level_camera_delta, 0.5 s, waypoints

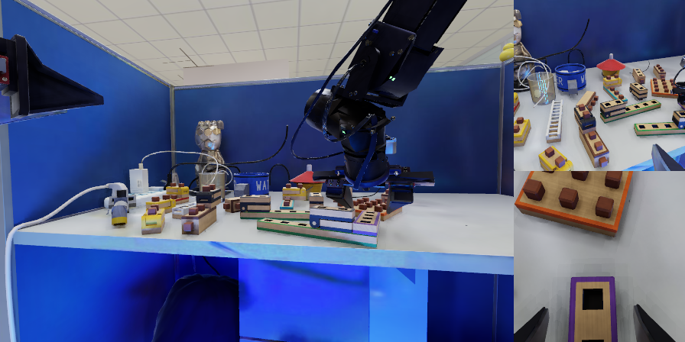R 197 85 414, 33 74 59, 87 1 -50, 54. L -211 -69 273, 54 -1 84, 84 0 -54, 88. Camera 124, 0 4 100, 100 1 0

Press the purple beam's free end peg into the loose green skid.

R502511507499499501500 L500500500
